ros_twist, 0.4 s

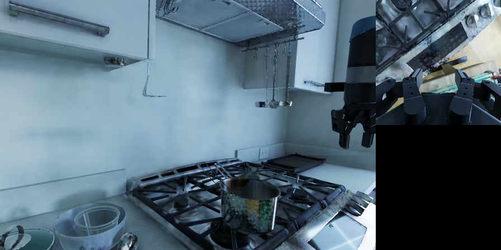R 363 45 295, 5 -14 -99, -61 -79 8, 52. Camera 228 743 371, 76 -64 -8, -64 -77 4

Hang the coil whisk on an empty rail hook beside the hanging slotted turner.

twist: {linear: {x: 0.038, y: 0.044, z: -0.007}, angular: {x: -0.14, y: -0.05, z: 0.08}}
gripper: {position: 0.052}
